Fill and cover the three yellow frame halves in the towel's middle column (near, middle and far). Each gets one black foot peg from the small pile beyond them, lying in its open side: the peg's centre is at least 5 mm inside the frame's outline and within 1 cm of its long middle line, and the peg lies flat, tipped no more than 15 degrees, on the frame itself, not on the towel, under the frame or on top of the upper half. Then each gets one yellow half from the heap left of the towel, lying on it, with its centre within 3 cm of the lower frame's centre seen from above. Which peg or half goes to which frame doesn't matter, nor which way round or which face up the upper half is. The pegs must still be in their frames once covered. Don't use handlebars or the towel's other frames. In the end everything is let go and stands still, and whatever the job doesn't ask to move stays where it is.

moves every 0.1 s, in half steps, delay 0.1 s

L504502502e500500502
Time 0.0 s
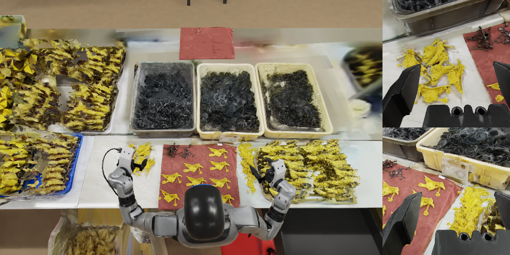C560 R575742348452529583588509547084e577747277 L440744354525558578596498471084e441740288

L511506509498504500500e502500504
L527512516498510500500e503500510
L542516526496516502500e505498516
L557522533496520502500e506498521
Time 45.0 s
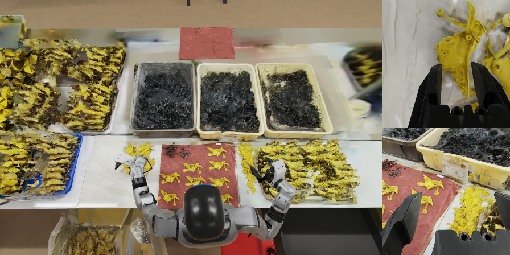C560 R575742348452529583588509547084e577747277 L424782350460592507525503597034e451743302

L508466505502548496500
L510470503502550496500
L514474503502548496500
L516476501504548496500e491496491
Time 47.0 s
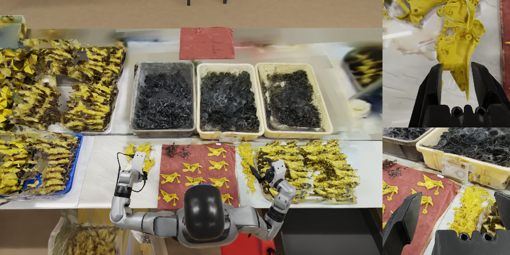C560 R575742348452529583588509547084e577747277 L441775342505593536599500486034e434725287

L562494479504546498500
L564496478504546498500
L566496478504546498500
L568498476506546501500
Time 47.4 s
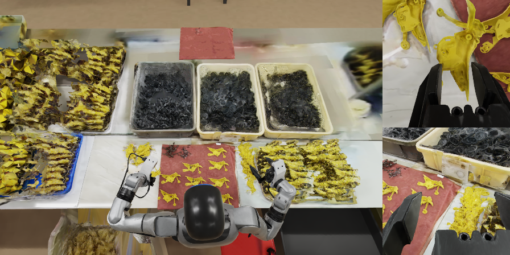C560 R575742348452529583588509547084e577747277 L453776337517593533591498458034e433723284

L571498474504546500500
L571498472504546500500
L571498472504544500500
L575500471504544498500
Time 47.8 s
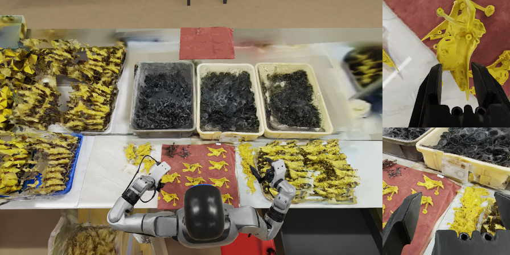C560 R575742348452529583588509547084e577747277 L466776331526593527575498433034e433723285

L550498482502528498500
L548500480502528500500
L556502477502532500500
L550500482502528500500
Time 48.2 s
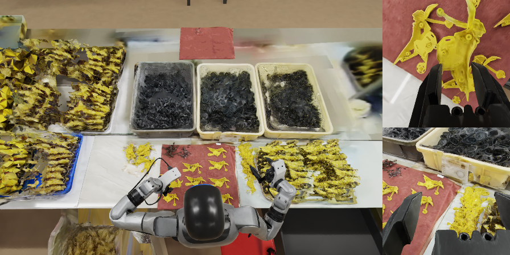C560 R575742348452529583588509547084e577747277 L477777326533592521558498419034e435725288

L544502480502524502500
L542504482502524502500
L544502482502524500500e513508531
L529502489502518502500e510500527
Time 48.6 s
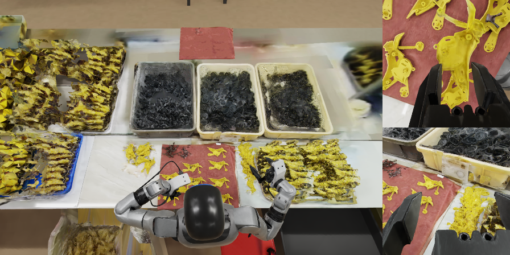C560 R575742348452529583588509547084e577747277 L486777322536592515542498409034e437729292

L527502486500514500500
L527502486498514498500
L523500492500512500500
L518500496500512500500
